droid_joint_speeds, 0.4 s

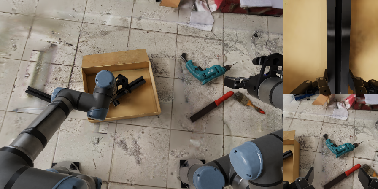R joints -72 -54 -111 -77 81 15, 378 -388 427, 50 1 -87, 1 -100 0, 88. L joints -103 -99 -126 -45 90 45, 400 101 37, -1 1 -100, -85 -53 0, 41. Camera 151 2 1069, 25 -6 -97, -1 -100 6

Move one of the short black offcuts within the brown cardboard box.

[0.00, 0.00, 0.00, 0.00, 0.00, 0.00, 0.00, 0.00, 0.00, 0.00, 0.00, 0.00, 0.00, 0.98]
